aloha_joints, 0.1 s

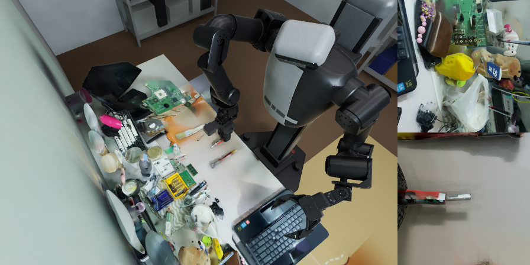R joints -119 -5 160 -134 179 -20 -19, 247 -130 26, 1 0 -100, 4 -100 0, 16. L joints 19 10 29 -153 -13 73 -55, 380 337 194, 78 -22 -58, -27 -96 0, 92. Camera 701 301 1085, -30 -43 -85, -82 57 0
[0.336, 0.178, 0.500, -2.672, -0.227, 1.282, -0.955, 1.00, -2.085, -0.092, 2.796, -2.342, 3.121, -0.343, -0.325, 0.17]

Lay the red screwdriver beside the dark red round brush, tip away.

[0.336, 0.178, 0.500, -2.672, -0.227, 1.282, -0.955, 1.00, -2.064, -0.086, 2.799, -2.328, 3.125, -0.349, -0.322, 0.00]
